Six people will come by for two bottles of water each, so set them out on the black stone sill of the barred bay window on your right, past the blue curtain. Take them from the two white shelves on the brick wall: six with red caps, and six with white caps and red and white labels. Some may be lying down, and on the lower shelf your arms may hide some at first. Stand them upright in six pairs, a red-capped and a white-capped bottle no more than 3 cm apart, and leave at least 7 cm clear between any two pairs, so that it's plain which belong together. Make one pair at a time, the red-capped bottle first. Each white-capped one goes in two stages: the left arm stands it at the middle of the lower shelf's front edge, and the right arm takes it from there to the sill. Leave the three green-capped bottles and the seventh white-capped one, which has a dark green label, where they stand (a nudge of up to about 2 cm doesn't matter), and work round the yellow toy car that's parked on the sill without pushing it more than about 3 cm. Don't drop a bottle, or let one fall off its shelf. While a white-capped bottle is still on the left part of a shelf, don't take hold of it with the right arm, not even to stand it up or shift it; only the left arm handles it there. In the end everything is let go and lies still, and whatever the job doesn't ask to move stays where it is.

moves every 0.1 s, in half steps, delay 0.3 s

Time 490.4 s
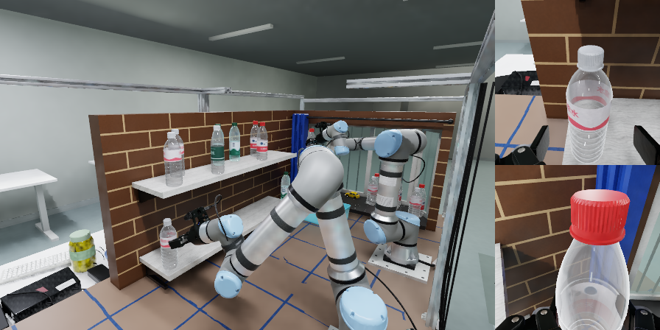C513 R606563699467544584593500536061 L426624486426542552558500582088

R640636712500540500490
R611608660500530500490
R654650692500540500490
R621618646500530500490
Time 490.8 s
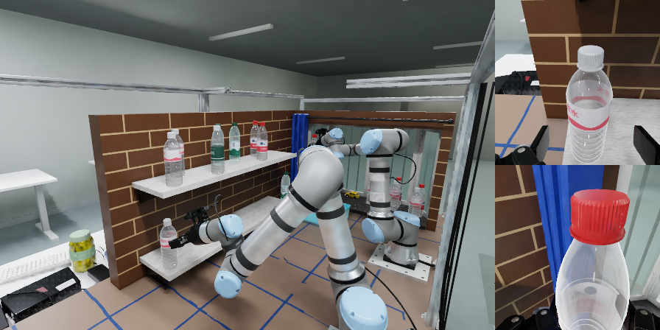C513 R619576725481544588598500521061 L426624486426542552558500582088

R665660670500540500490
R630626627500530500490
R670668647503538500490
R631632608503530500490
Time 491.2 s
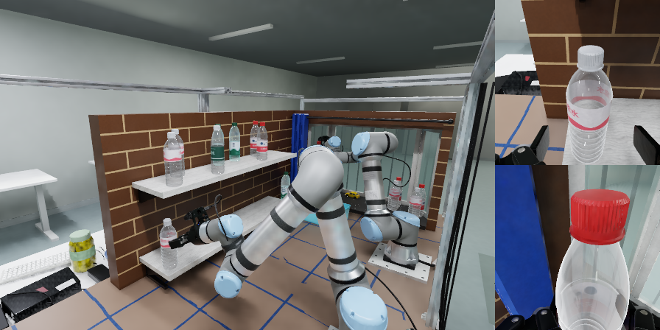C513 R636592746494544589600500506061 L426624486426542552558500582088

R669668618503536500490
R629630587500528500490
R660662592500532500490
R677680587502536501490
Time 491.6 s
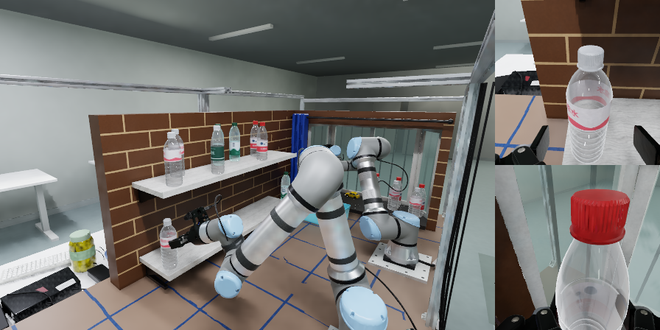C513 R653609762507544590600500492061 L426624486426542552558500582088

R645648566502528501490
R646652557503530500490
R630634543501526498490
R605610532501520498490
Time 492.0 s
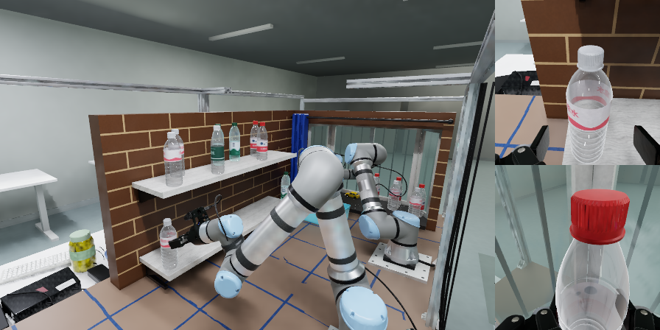C513 R672629773519543588598500479061 L426624486426542552558500582088

R576578521500514500490
R546550511500508500490
R525528506
R512514504
